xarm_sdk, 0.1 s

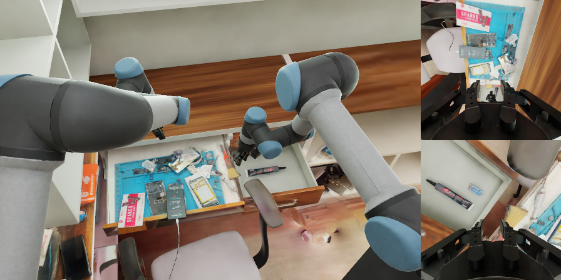R 657 -250 224, 7 9 -99, -38 92 6, 34. L 684 75 532, -3 -21 -98, 99 -14 0, 42. Camera -119 229 1431, 59 -25 -77, -39 -92 0
right.set_servo_cartesian([657.3, -250.4, 224.3, 176.7, 5.7, -158.2])
right.set_gripper_position(337)
left.set_servo_cartesian([684.4, 74.8, 532.0, -180.0, 12.3, 82.2])
left.set_gripper_position(419)

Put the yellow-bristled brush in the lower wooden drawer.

right.set_servo_cartesian([667.6, -222.9, 243.5, 178.5, 2.3, -174.6])
left.set_servo_cartesian([684.5, 74.7, 532.1, -179.9, 12.3, 82.3])
left.set_gripper_position(420)
